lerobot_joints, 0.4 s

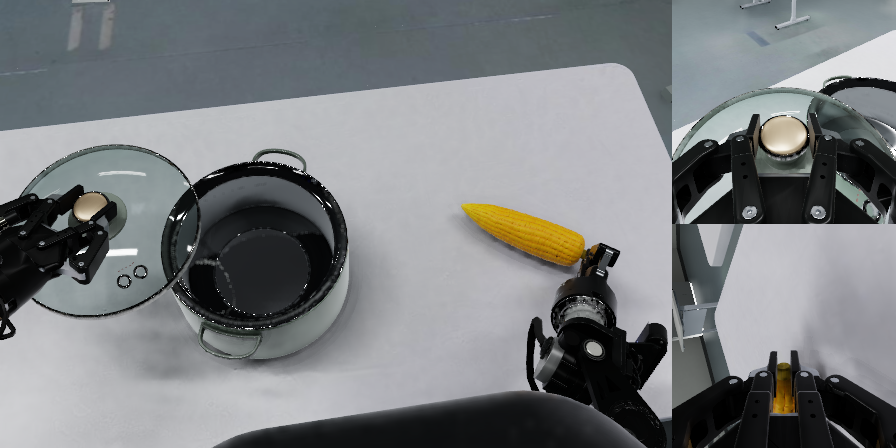R joints 9 -6 72 74 -54 -44 -17, 462 -378 39, 72 -41 -56, -49 29 -83, 14. L joints -47 59 -13 -88 99 10 -8, 482 262 224, 80 -48 -37, -52 -86 -1, 45. Camera 93 -1 911, 45 -2 -89, -5 -100 0
{"right_j1.pos": 8.8, "right_j2.pos": -5.6, "right_j3.pos": 72.4, "right_j4.pos": 74.1, "right_j5.pos": -53.7, "right_j6.pos": -44.3, "right_j7.pos": -17.2, "right_grip.pos": 16, "left_j1.pos": -47.1, "left_j2.pos": 58.7, "left_j3.pos": -13.3, "left_j4.pos": -88.1, "left_j5.pos": 99.0, "left_j6.pos": 9.9, "left_j7.pos": -7.6, "left_grip.pos": 51}

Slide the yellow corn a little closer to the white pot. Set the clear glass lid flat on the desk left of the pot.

{"right_j1.pos": 4.4, "right_j2.pos": -2.1, "right_j3.pos": 76.0, "right_j4.pos": 78.3, "right_j5.pos": -60.0, "right_j6.pos": -44.4, "right_j7.pos": -19.7, "right_grip.pos": 0, "left_j1.pos": -44.5, "left_j2.pos": 61.2, "left_j3.pos": -13.6, "left_j4.pos": -80.4, "left_j5.pos": 96.3, "left_j6.pos": 13.0, "left_j7.pos": -16.1, "left_grip.pos": 0}
